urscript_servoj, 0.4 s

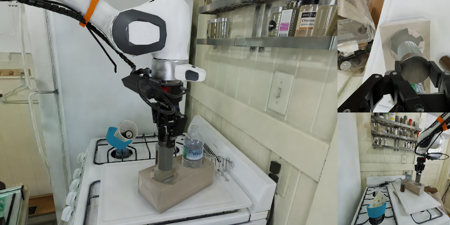R joints 0 -7 -9 -130 -1 123 -15, 491 -83 253, 1 0 -100, -9 100 0, 43. Camera 253 -545 510, 44 84 -32, 89 -45 5
servoj([-0.0028, -0.1221, -0.1630, -2.2745, -0.0202, 2.1526, -0.2607])
rq_move(127)

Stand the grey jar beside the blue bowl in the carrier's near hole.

servoj([-0.0026, -0.0808, -0.1644, -2.3296, -0.0122, 2.2449, -0.2663])
rq_move(244)
